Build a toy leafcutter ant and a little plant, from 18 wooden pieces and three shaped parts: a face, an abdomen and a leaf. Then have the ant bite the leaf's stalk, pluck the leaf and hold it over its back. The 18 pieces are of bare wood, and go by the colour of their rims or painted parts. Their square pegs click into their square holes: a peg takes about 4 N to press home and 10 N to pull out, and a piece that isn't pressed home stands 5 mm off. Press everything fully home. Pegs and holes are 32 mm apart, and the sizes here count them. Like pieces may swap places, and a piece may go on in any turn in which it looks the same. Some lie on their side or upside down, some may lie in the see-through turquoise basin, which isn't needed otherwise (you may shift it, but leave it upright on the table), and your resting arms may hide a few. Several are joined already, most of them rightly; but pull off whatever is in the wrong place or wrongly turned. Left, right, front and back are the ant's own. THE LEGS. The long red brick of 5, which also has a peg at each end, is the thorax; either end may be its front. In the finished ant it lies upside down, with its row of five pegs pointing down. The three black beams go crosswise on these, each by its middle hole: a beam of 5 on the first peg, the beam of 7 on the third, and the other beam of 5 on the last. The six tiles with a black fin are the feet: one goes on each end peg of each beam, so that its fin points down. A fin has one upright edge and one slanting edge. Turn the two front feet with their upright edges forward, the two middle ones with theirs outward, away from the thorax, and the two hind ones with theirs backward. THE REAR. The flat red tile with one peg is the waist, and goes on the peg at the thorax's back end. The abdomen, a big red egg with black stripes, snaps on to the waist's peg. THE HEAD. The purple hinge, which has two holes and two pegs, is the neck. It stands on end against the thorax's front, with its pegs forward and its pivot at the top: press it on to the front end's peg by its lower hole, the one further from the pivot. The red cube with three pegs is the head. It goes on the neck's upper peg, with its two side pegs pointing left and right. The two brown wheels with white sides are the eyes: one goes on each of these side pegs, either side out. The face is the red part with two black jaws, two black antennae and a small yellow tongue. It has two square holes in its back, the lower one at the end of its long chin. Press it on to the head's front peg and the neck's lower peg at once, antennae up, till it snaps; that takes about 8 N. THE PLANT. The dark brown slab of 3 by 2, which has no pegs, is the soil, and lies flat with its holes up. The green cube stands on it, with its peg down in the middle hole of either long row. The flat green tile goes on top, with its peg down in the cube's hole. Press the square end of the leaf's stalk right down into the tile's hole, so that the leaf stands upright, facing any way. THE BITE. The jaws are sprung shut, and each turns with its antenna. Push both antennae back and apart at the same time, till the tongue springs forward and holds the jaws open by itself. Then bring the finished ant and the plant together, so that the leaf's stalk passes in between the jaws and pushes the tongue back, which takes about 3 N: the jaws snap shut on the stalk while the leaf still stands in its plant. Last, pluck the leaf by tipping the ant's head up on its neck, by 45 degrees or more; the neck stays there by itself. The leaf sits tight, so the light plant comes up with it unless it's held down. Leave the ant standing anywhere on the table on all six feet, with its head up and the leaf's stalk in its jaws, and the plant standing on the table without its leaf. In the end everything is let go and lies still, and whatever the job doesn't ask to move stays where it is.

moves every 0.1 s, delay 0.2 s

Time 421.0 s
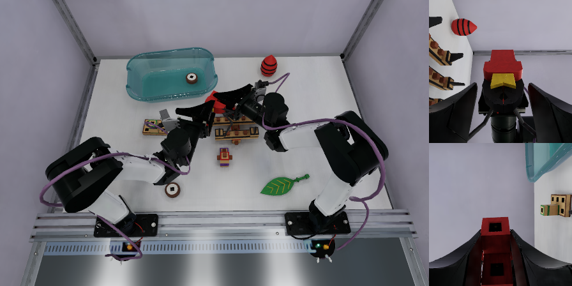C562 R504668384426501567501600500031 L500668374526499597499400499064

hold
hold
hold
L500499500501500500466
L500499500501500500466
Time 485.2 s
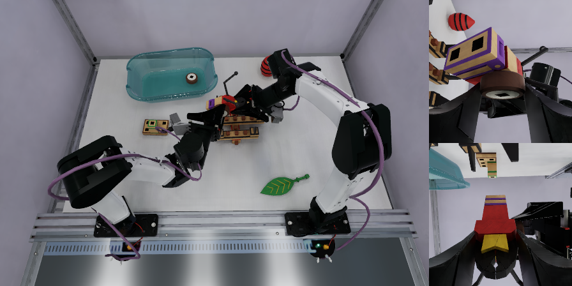C562 R517673377429571502499501400044 L508667370524498597500400498052

R488500441483483503490 L472497517499487499490
R488500441483483503490 L472497517499487499490
R488499441483483504490 L472497517499487499490
R488499441483483504490 L472497517499487499490
R488499441484483504490 L472497517499487499490
R487500444485483503490 L476497519499490499490
R486501446486484503490 L480497521498492500490
R485500441484482503490 L478498523501489500490
R484499436482481504490 L475499523504486500490
R484499435482481504490 L474495523499488499490
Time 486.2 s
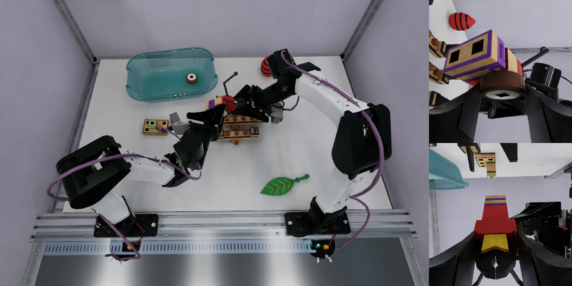C562 R517673377430571502499502400044 L508668371525499597500400499052

R484498435482481504490 L473491524494491498490
R483497434481481505490 L472490523492491498490
R483497434481481505490 L472493523498491499490
R484498434482480505490 L473498523504490499490
R485499435483480504490 L474498523506490498490
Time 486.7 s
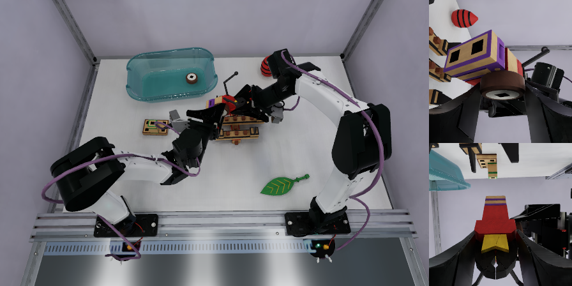C562 R517673377430571502498500400044 L508667371528503596502400503052

R484499434483480504490 L475496520503485497490
R483498432482479505490 L475494516498480497490
R482498431482479505490 L475493515497478497490
R482497431482479505490 L473494517499481498490
R482496433483479506490 L472494519502487498490
